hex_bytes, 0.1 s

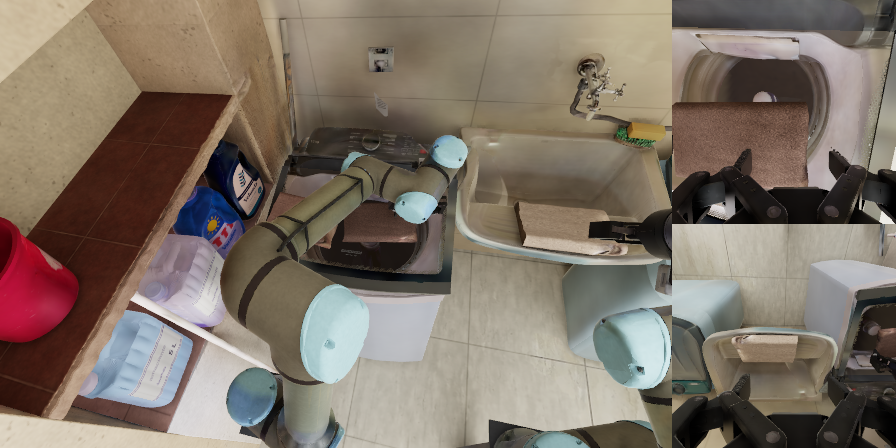R 439 613 335, 9 87 49, -98 -1 21, 88. L 106 877 590, -19 97 16, 98 20 -5, 87. Camera 1047, -11 83 55, 99 13 0

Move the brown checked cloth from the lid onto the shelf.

8008008008008008000008077FE800800800800011
